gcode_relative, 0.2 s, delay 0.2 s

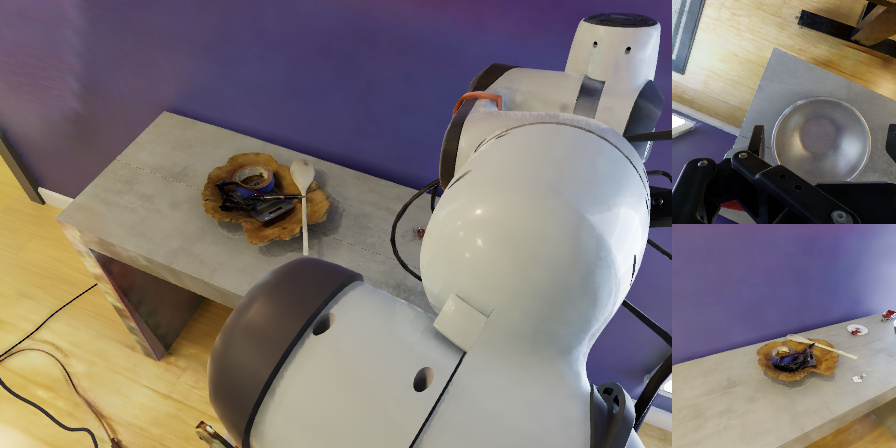R 326 -151 365, -15 -17 -97, -34 93 -12, 88. Camera -188 -1 988, 59 22 -78, 35 -94 -1

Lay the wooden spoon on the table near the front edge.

G91 G1 X20.1 Y48.1 Z-18.8 A1.0 B-0.5 C0.8 S87.1
